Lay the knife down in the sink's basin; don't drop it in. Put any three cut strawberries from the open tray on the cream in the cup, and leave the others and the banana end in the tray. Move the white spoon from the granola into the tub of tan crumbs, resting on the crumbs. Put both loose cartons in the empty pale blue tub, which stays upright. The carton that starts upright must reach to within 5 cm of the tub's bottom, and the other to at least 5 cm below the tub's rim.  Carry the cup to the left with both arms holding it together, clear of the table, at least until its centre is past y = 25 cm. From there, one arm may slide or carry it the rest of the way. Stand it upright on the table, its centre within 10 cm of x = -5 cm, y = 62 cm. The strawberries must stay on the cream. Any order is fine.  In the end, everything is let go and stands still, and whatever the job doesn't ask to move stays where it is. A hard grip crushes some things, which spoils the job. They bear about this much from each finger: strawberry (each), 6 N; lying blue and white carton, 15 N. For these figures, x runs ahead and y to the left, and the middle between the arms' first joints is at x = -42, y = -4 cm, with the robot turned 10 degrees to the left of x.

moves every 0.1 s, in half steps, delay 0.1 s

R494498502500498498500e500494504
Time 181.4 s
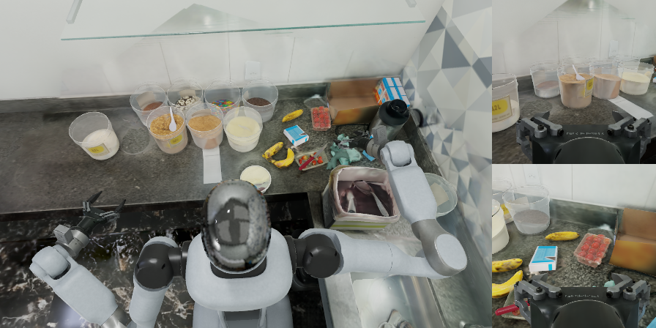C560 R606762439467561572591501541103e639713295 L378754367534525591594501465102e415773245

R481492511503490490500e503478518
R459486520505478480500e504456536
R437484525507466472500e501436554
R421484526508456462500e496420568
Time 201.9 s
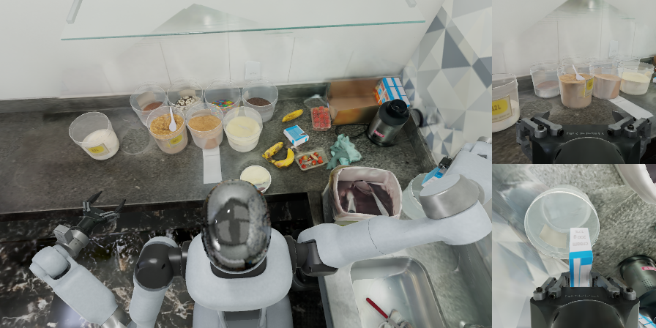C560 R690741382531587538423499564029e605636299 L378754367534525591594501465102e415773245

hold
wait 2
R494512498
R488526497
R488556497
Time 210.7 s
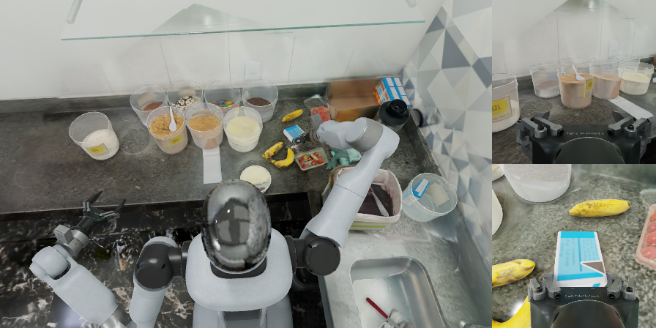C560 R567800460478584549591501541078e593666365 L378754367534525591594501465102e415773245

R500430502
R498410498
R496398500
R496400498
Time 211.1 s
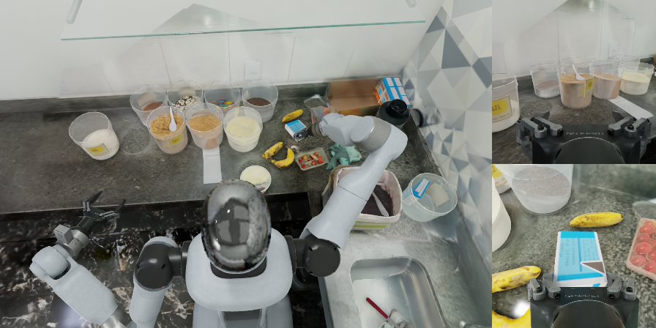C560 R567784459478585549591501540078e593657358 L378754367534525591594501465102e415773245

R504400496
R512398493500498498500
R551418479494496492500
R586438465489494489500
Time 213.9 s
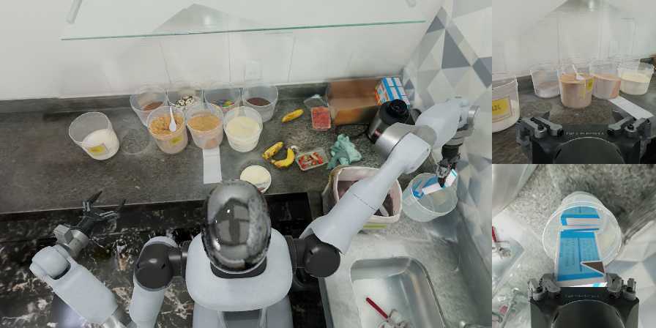C560 R693748371530587462574504567078e603656349 L378754367534525591594501465102e415773245

R515494483
R506496498
hold
hold
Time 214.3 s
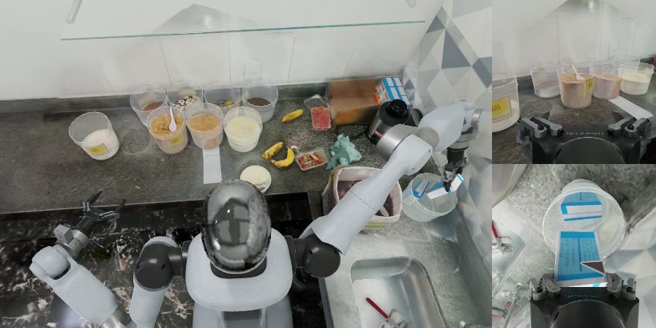C560 R696748367531586460575504566078e604657349 L378754367534525591594501465102e415773245

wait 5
R506508502494494494500
R512514503489488491500
R506546504490490493500
R504572502494492494500
R500588498
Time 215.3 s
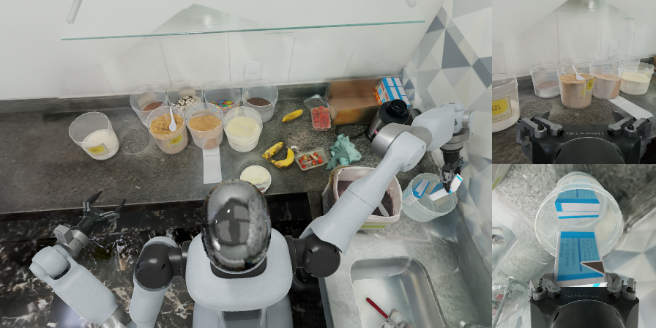C560 R699755368540581458571502571078e603660353 L378754367534525591594501465102e415773245

R496590496
R496592498
R496592498
R496580498
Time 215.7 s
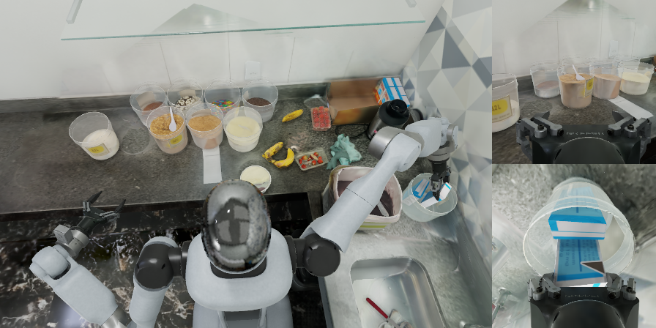C560 R699773368540581457571503571078e605667357 L378754367534525591594501465102e415773245

R498568500
R500550502
R498536502
R498518502500500500514
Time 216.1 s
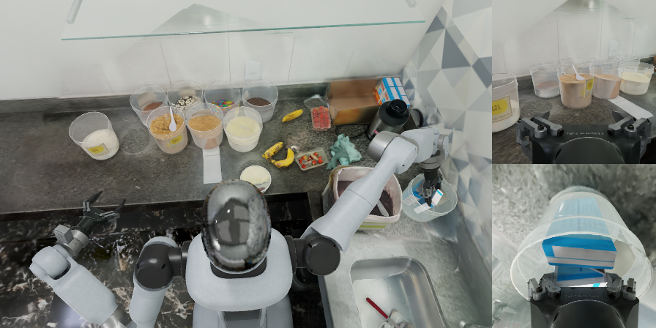C560 R699784367539581457571504571078e607674359 L378754367534525591594501465102e415773245

R500506504500500500511
R500502504502500500507
hold
hold
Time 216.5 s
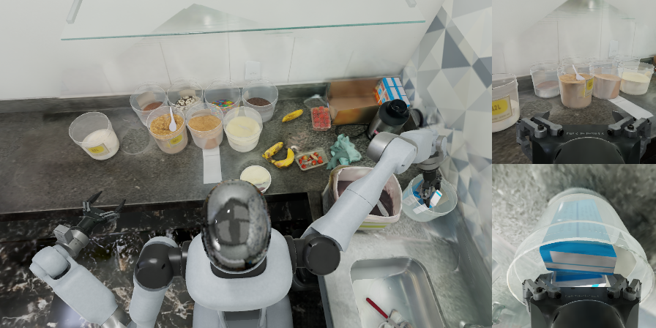C560 R699785368540581457571503571088e607674359 L378754367534525591594501465102e415773245

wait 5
R500480500
R500462500
R500428502
R498404504
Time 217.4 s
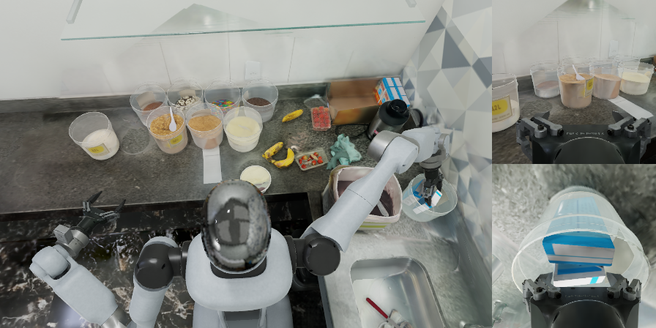C560 R698778367539581457571504570088e606670357 L378754367534525591594501465102e415773245

R489394521502500502500
R478398535504500504500
R456430574513500509500
R435462604519502515500
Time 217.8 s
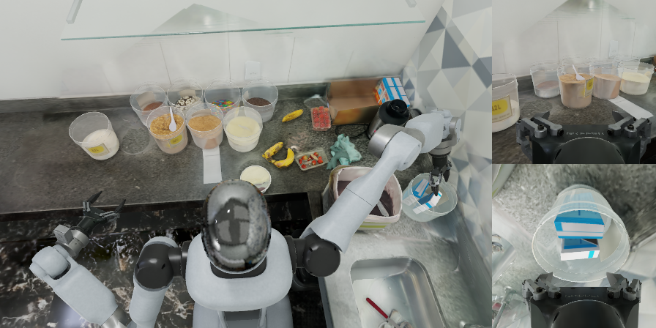C560 R693760374535585460572504570088e602662356 L378754367534525591594501465102e415773245

R424480616521502517500
R424482616519502515500
R412488609521504515494
R403494601525506515494
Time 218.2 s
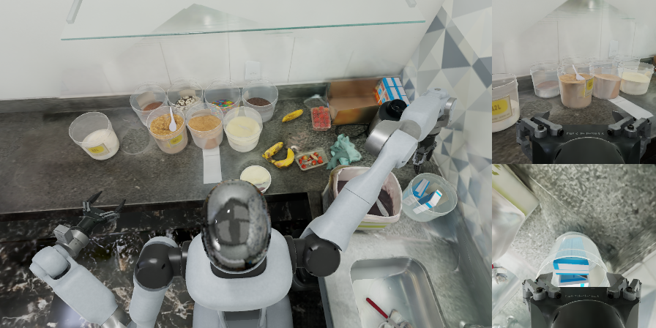C560 R675758397523593472573502568087e599660356 L378754367534525591594501465102e415773245

R386502580527512515485
R373510563527516513487
R360518540525518513476
R353524526525520513482
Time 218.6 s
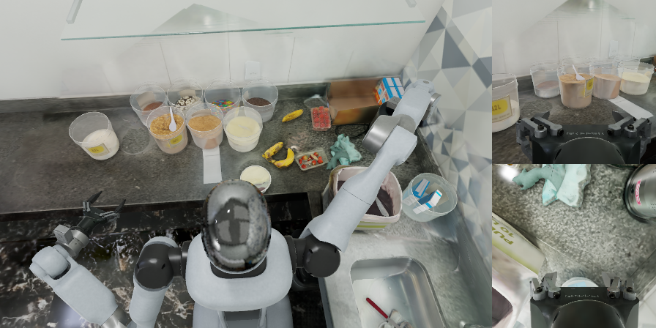C560 R654759411513598488580496560071e596654353 L378754367534525591594501465102e415773245

R353532514523520515478
R354536508523516515486
R360540503519510513481
R360544499517506513487e471468480
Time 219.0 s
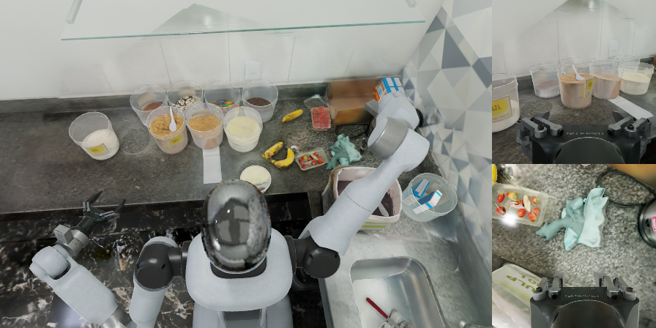C560 R623766417503600508589494545042e592642343 L378754367534525591594501465102e415773245

R368548497515504513492e464476494
R377550489513500511500
R379556488511496511500
R377558489511494513500e489502513
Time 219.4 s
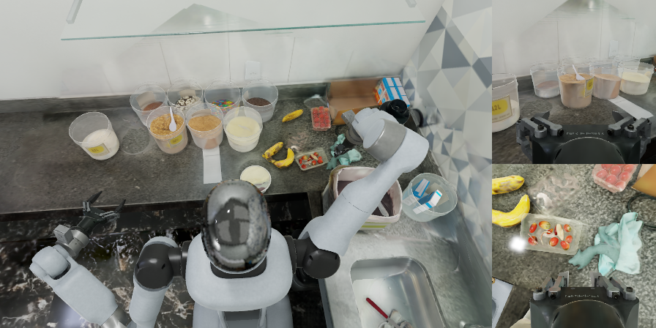C560 R597776418495598520590496543035e589639341 L378754367534525591594501465102e415773245

R387554490509494512500e491508519
R399552485507494510500
R421538492506496508500
R447528491502498506500
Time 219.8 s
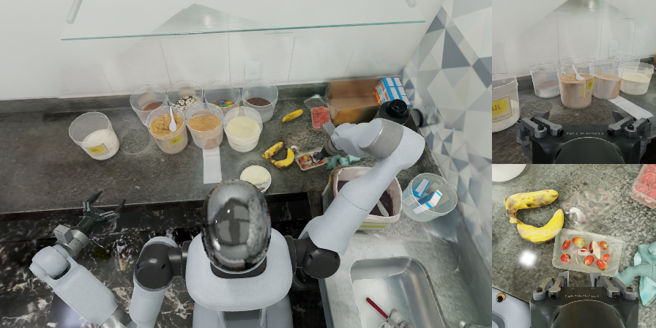C560 R579785417488596526589499545035e589640343 L378754367534525591594501465102e415773245

R474512497
R492504498
hold
hold
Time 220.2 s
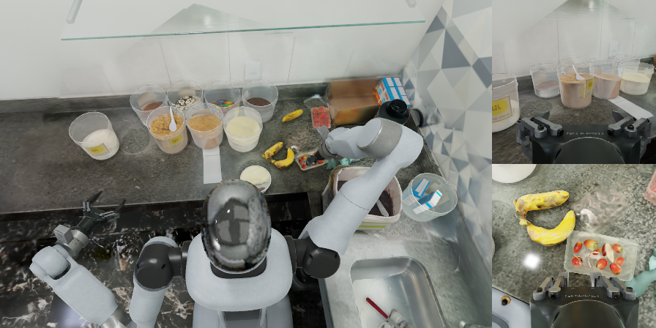C560 R574787417486595526589500546035e589641345 L378754367534525591594501465102e415773245

R510506507498500498495
R523512513496500498495
R541520524492500496500
R556528531490502495500
R564530539490502493500
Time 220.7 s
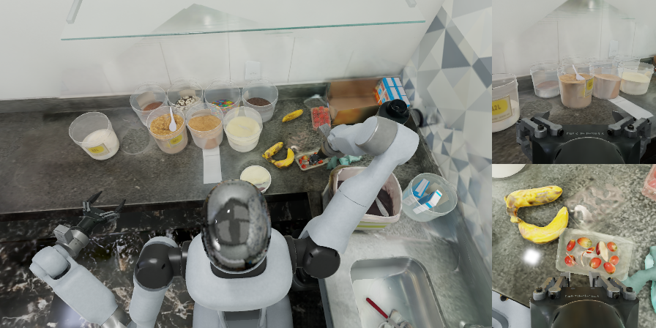C560 R579790419487597522589501546031e589644349 L378754367534525591594501465102e415773245

R566530539490502493500
R552532535492502492500
R538536528496502494500
R517534517
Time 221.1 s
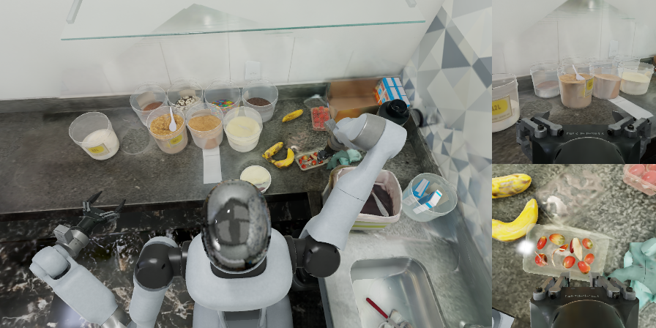C560 R590797426492598516590500544031e588652357 L378754367534525591594501465102e415773245

R505530510
R498526506e489518521
R498524506e487516521
R502514502498498500495
